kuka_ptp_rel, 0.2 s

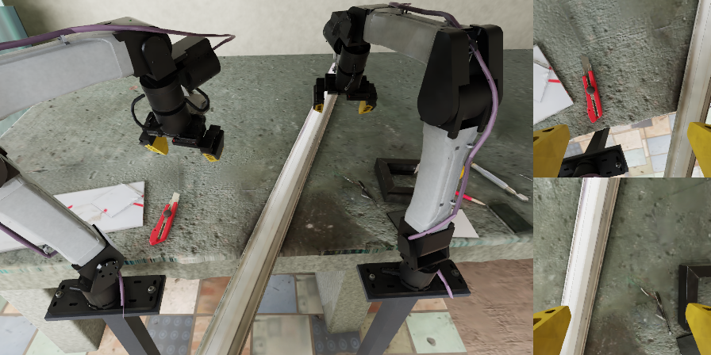R joints 17 101 97 -69 9 23, 379 -222 203, 33 -6 -94, -14 -99 2, 94. L joints -48 75 78 -79 -10 -31, 187 143 219, 27 -5 -96, -26 -97 -2, 94. Camera -333 16 595, 75 -5 -65, -6 -100 0

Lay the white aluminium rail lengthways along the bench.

R: PTP_REL {A1 2.11, A2 5.52, A3 1.86, A4 1.92, A5 1.06, A6 4.20}
L: PTP_REL {A1 -9.40, A2 1.67, A3 -4.16, A4 2.37, A5 0.69, A6 -7.66}
